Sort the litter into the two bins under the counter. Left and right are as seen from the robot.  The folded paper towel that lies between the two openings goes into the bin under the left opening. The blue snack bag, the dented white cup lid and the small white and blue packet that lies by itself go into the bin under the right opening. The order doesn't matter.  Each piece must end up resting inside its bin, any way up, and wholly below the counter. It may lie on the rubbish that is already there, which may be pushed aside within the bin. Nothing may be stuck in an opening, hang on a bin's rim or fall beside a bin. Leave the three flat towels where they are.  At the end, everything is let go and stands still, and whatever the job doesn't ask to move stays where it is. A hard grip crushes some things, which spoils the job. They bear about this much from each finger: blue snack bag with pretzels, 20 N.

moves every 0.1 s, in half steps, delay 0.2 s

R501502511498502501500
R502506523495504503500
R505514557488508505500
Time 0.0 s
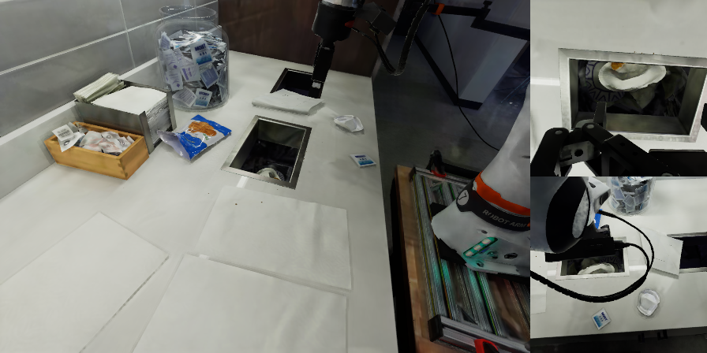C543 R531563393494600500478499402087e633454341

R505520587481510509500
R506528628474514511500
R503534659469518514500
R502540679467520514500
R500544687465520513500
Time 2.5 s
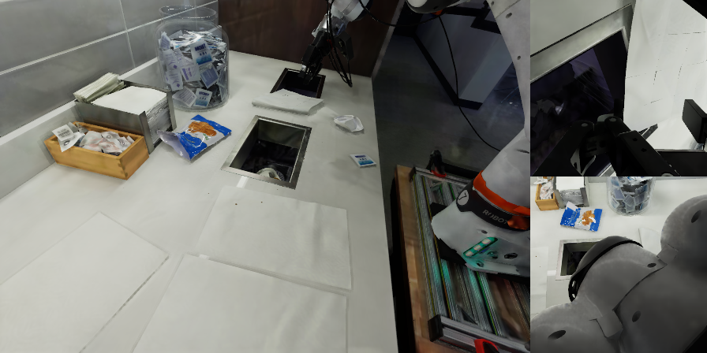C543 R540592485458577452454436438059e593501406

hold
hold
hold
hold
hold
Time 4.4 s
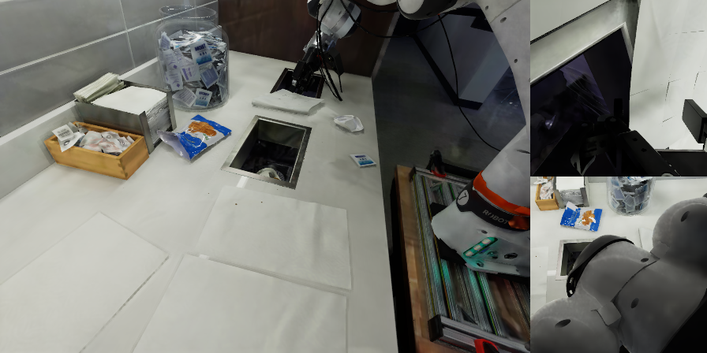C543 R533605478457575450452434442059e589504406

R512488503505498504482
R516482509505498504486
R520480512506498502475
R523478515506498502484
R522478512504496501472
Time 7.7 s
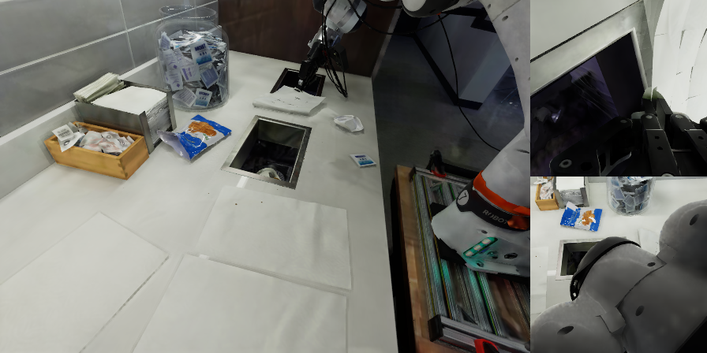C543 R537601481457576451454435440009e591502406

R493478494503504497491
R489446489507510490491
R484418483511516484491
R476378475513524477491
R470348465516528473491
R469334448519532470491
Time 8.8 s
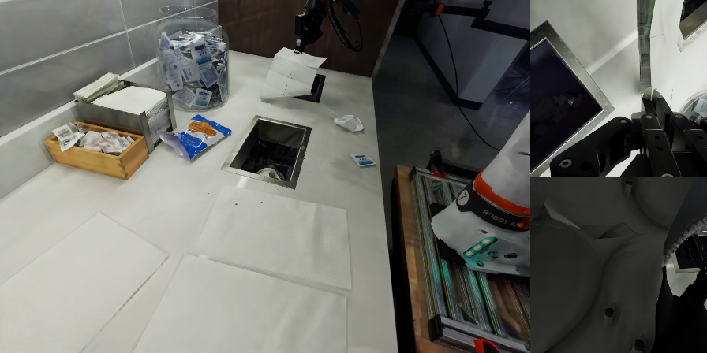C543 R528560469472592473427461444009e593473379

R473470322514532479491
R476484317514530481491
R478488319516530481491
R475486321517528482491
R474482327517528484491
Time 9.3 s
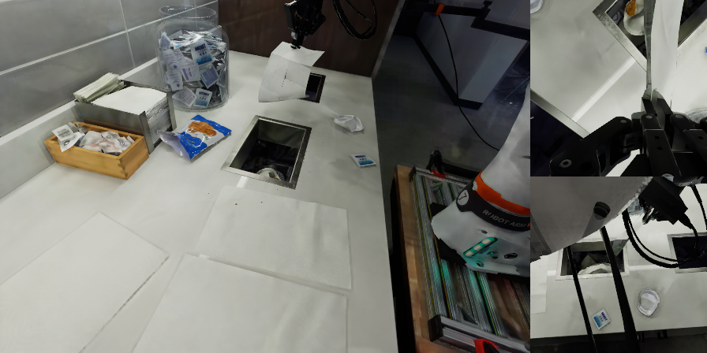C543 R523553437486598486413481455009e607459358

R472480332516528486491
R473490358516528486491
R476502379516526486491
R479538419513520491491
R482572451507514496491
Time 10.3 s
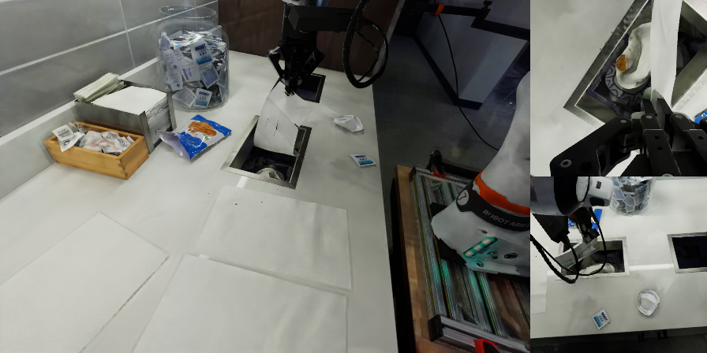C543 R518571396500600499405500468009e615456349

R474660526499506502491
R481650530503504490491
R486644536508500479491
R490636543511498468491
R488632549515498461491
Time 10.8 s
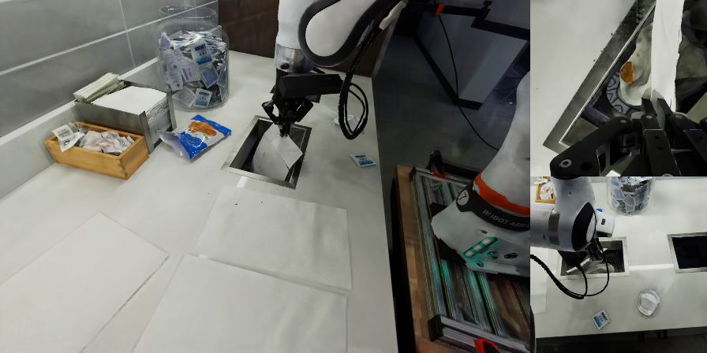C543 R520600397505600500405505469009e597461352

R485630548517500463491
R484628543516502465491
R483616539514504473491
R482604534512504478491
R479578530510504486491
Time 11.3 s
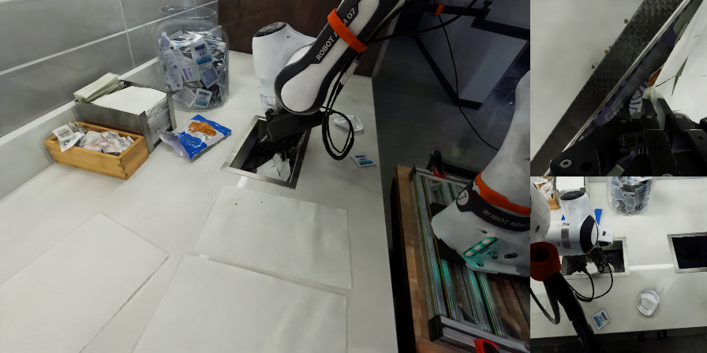C543 R523622401526596507410527467009e577472355

R478556527508504492491
R477532523505506495491
R478518521505506497491
R476510518504506499491
R479506515504506499491
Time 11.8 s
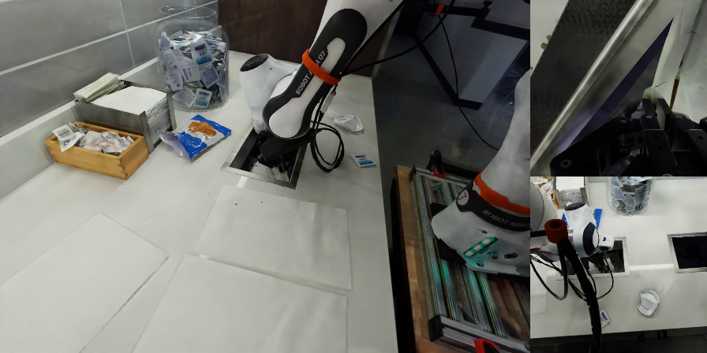C543 R523632403532594509412533467009e568481356

R480506513504506499491
R482508512504506499491
R485508510
R488508507
R490506506
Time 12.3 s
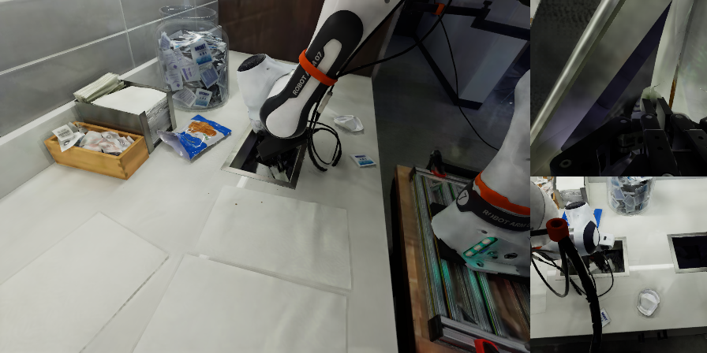C543 R522632405532594510411534469009e567482356

R489504503
R491504502
R492502500
R492502498
R492502498
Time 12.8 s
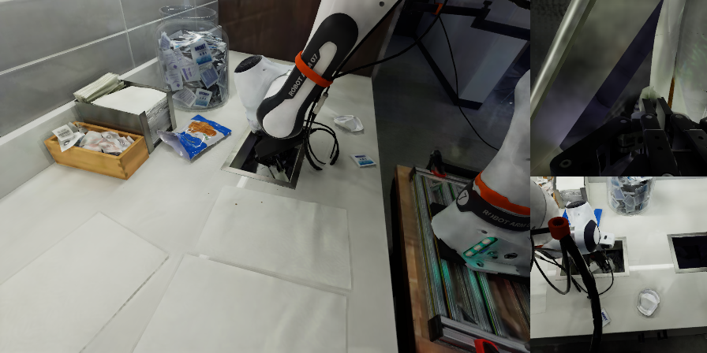C543 R522633406533594510411535470009e566483356

R492502498499498502521
R492502498499498502521
R492502498499498502521
R501502496500500500513
R507502496
R509498498
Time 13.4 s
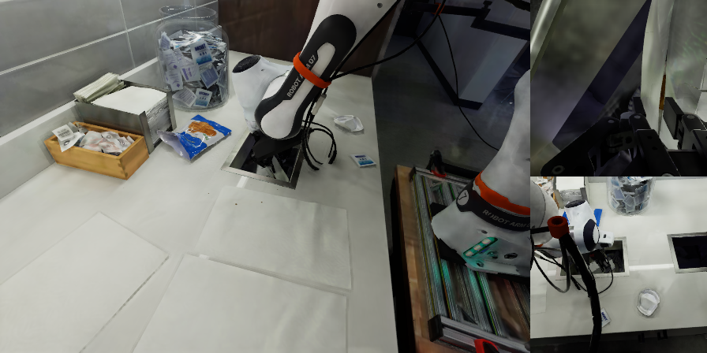C543 R519633406532594511411534470030e566483356

R509498498
R509496498
R509496498
R509496498
R506496500
R504496499
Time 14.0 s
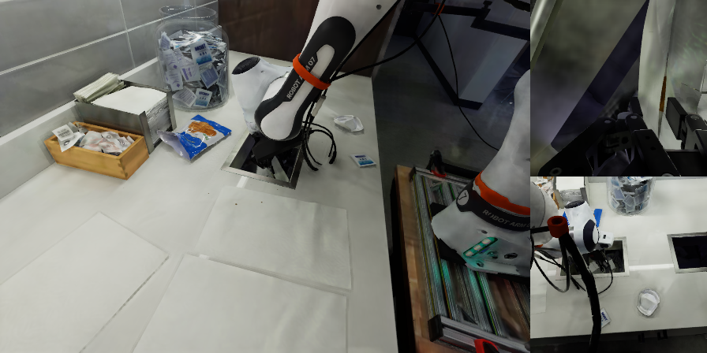C543 R520634405533594511411534470030e565484356

R502494499
R502494499
R501494498
R501496498
R501496498
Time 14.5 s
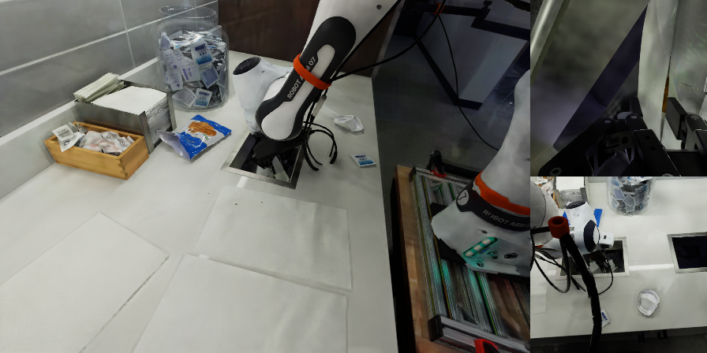C543 R520634406533594511411535470030e566483356

hold
hold
hold
R500488500
R500476500
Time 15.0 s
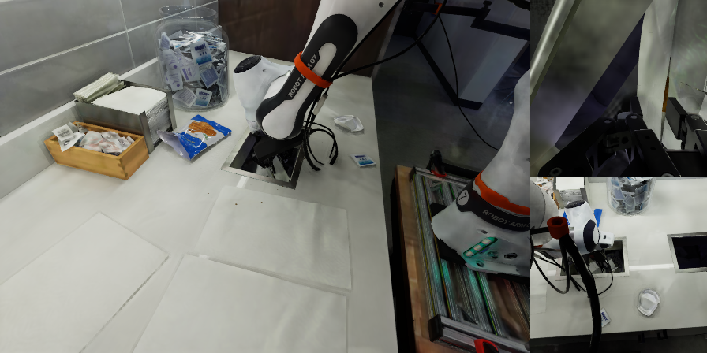C543 R521633405532594511411534470030e566482356

R500440500
R502406499
R504360501
R506328500
R509314498505488497500
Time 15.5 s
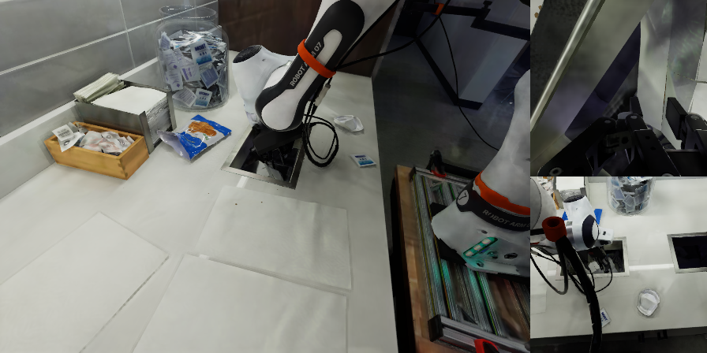C543 R519623406532594510411534471030e572477355

R510312494512478495500
R495340482517470492500
R478368469520466489500
R435416449522464487500
R400454435527460487500
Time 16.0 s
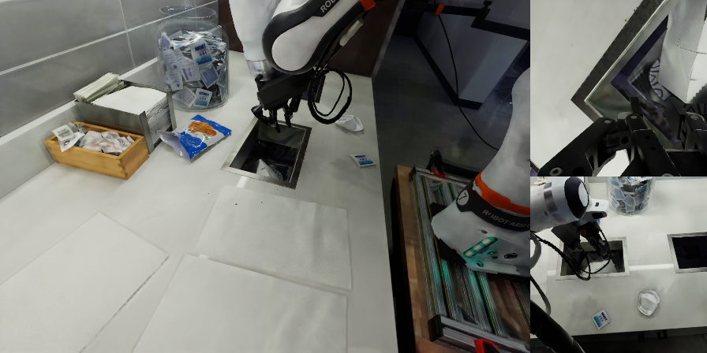C543 R518590405532592521416538462030e586465350

R364480423530458483500
R340496418534456482500
R326504418534456482500
R318510422536456483500
R316510424536458483523
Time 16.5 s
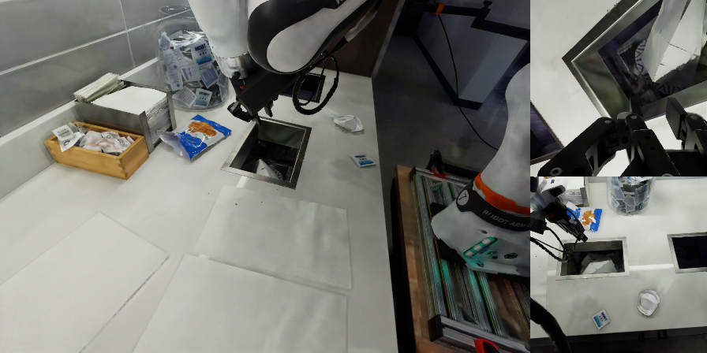C543 R498581389529585544431550448030e583467342

R314510423536458483523
R317510426534458482521
R321512427533456480513
R337526461531458479500
R349542489530460481500
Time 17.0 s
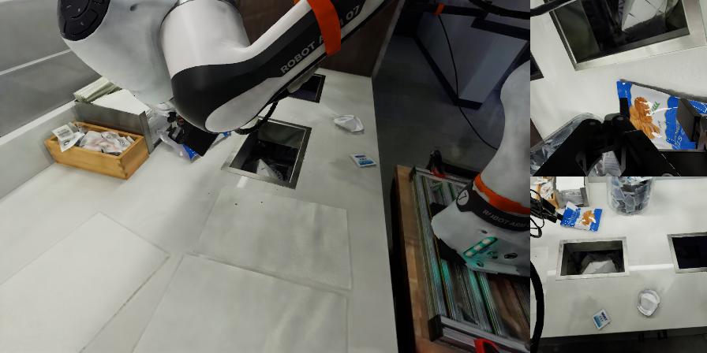C543 R469580374519572567450566443054e566482332

R380554522525468484500
R407560545520474487500
R432550543513480489500
R445538534508484492500
R456524515506488493500
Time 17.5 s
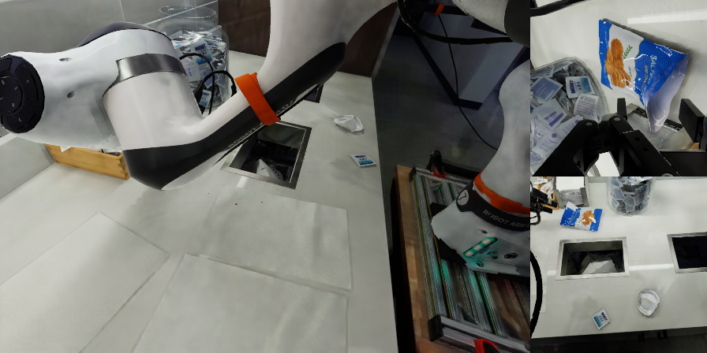C543 R452587377511561579465577446054e555497327

R465514501504490495500
R469512491503490497500
R474512491501490496500
R477514492501492496500
R477516492501492496500
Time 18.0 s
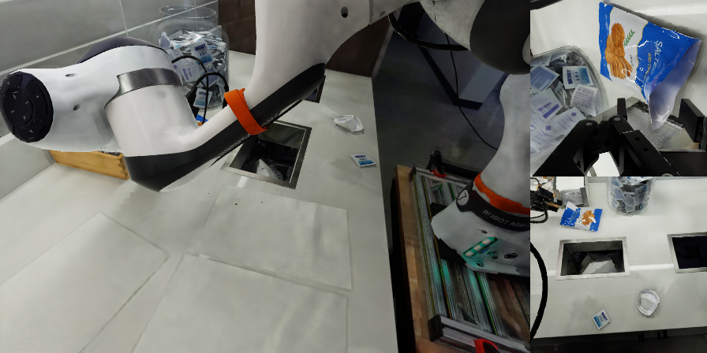C543 R449588380510559580467578447054e553502328

R481514493503494497500
R485512494503496497500
R490506497
R496500499
hold
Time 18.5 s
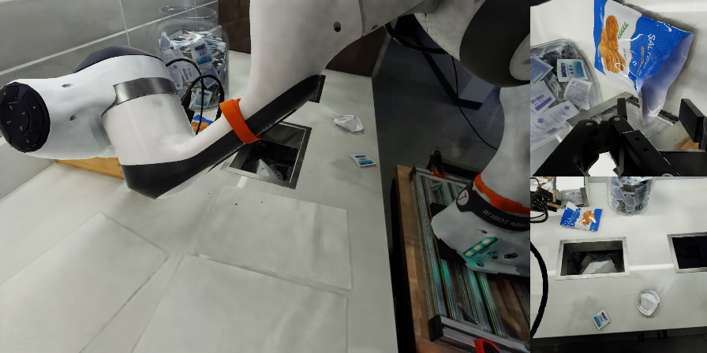C543 R446590378508558581470579446054e552504328

R504494501
R506496500
R508498500
R509500498
R509500498
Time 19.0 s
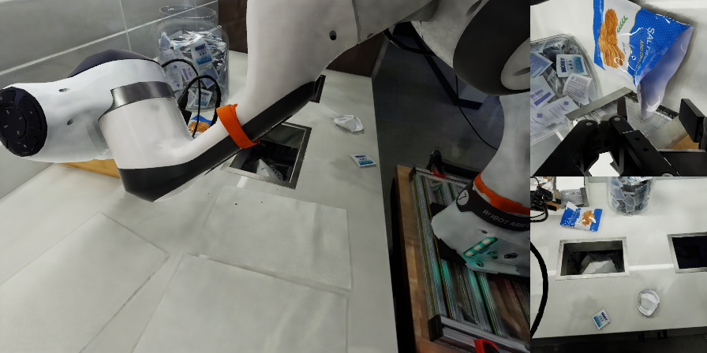C543 R445590379508558581470579446054e551505327

R507500498
R507500498
R505500497
R505500497
R503500497
R502500499
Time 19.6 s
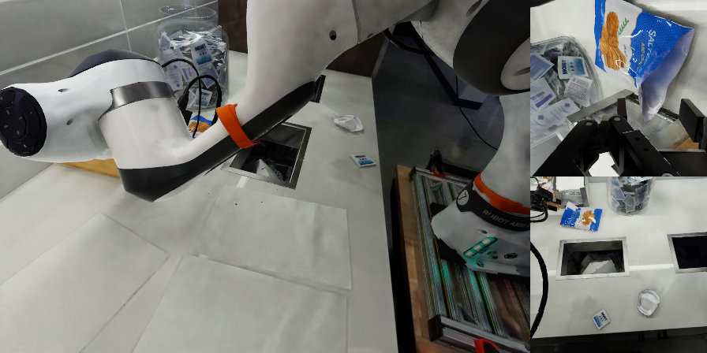C543 R446590379509558581470579447054e551506328

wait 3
R500508506
R499516512
R494534528
R489552540
R487556546
R485554548
R488538542
R491524539
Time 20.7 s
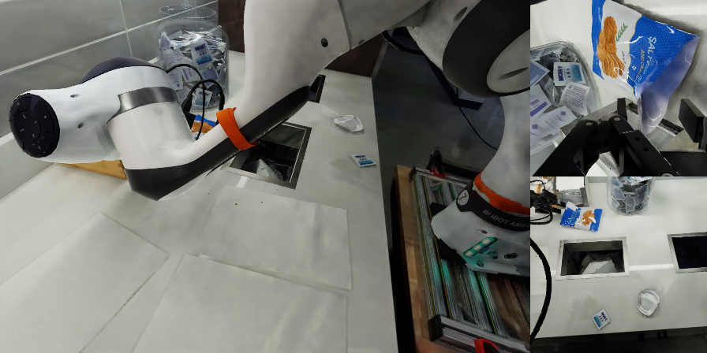C543 R447595384511558581471579447054e551507329

R493514533
R496510530
R496510522
R496508515
R492508506501496504490
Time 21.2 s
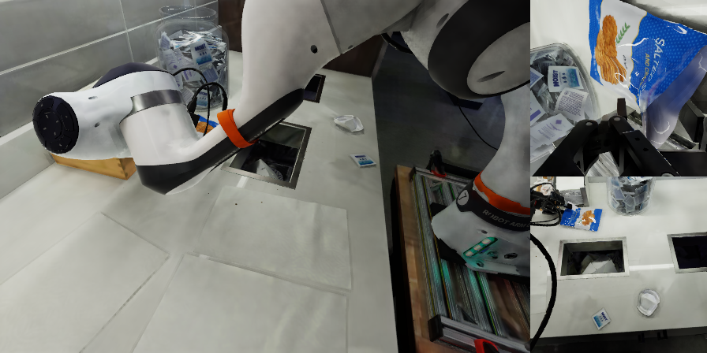C543 R448598389511558580470579447054e550508331

R489510501501496504490
R487512496501496504481
R485514494501496504489
R487514494501496504491
R487514496
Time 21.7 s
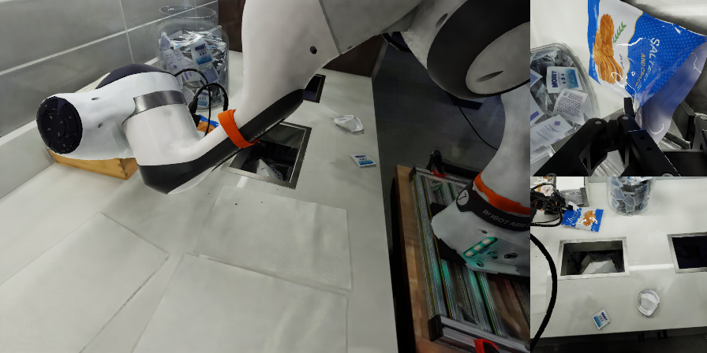C543 R448598389511559580471579446034e550508331

R488514499
R487514501
R489514501
R489514501
R489514501
R491514502
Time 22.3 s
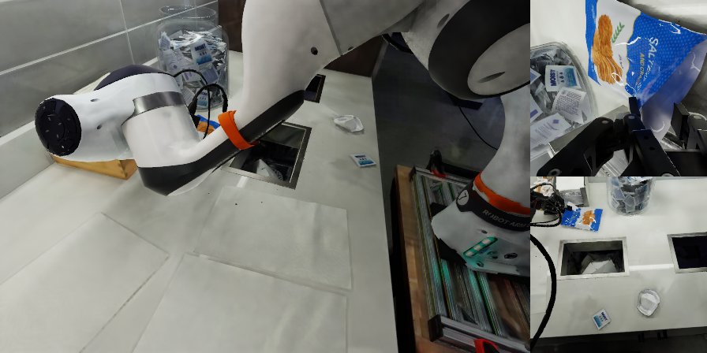C543 R448598388510559580471579446033e550508331

R493512502
R495510503
R498510501
R498508501
R499508502
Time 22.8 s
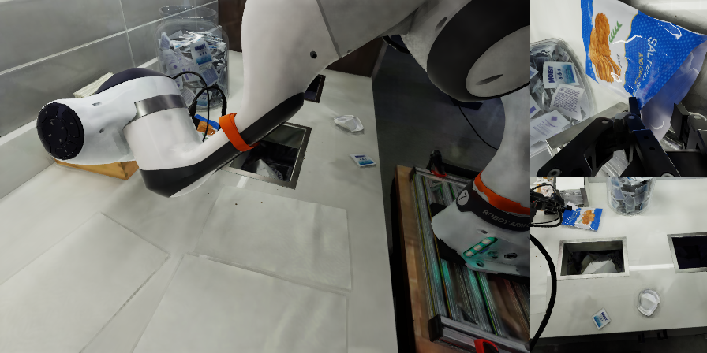C543 R447599388508558581470579446033e550508331

R502494499
R507482498
R512458493
R519434491
R522428489
R526426489
R525440492
R524454496
R523466500
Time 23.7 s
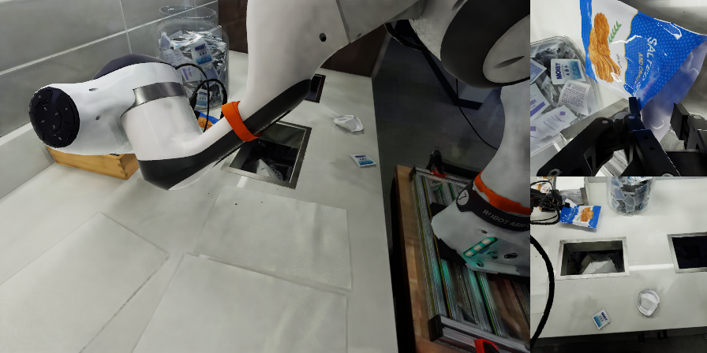C543 R447593387507559580469578445033e551505331

R521472500
R518472501
R516470500
R515470500
R512476501
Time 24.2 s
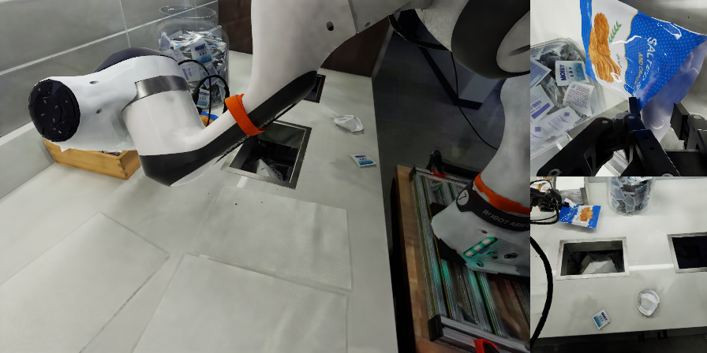C543 R448592387507559580469578445033e553502330

R510484501
R506494502
hold
R498504501
R496504501
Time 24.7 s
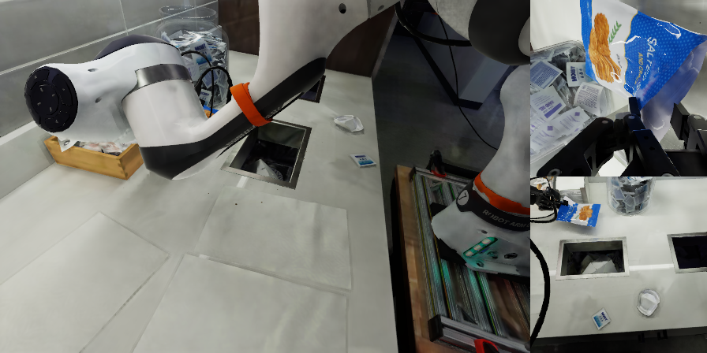C543 R450588386508559581469578446033e554499330

R496502501
R496502501
R496502501
R496502501
R496502501
R496502501
R496502501
R496502501
R496502501
R494502500
R494500500
R496500501
hold
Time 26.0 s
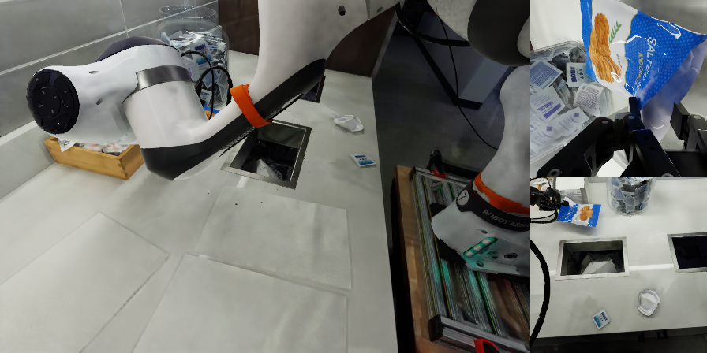C543 R450588387509558581470579446033e554500330

hold
R508498508498500501500
R516494517496500501500
R538486542489498503500
R559478562482496505500
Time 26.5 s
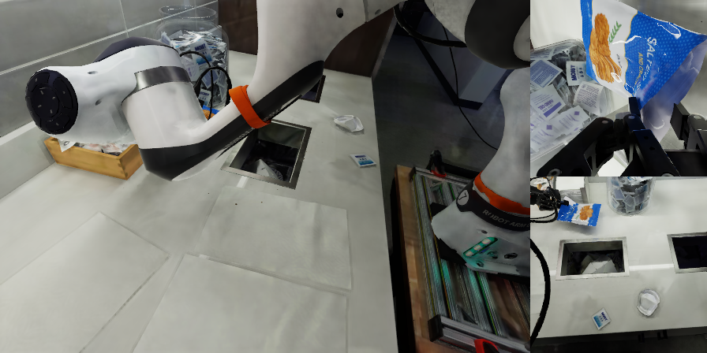C543 R449588387509558581470579447033e554498331

R591466590475494510500
R618454606468492512500
R639450613463490513500
R652452609459490513500
R653458605458488515500
